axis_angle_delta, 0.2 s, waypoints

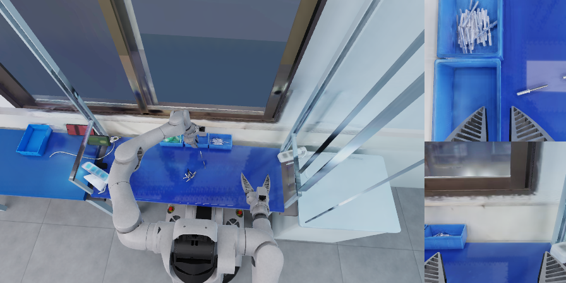R 349 -255 196, 92 1 -39, 0 -100 -2, 119. L 589 64 48, 7 -18 -98, -100 -1 -7, 28. Camera -99 -42 1415, 46 1 -89, 5 -100 1

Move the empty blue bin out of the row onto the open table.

left position: -0.2 0.2 -0.8; rotation: 0.69 -0.15 -0.71 0.7; gripper: 1.4
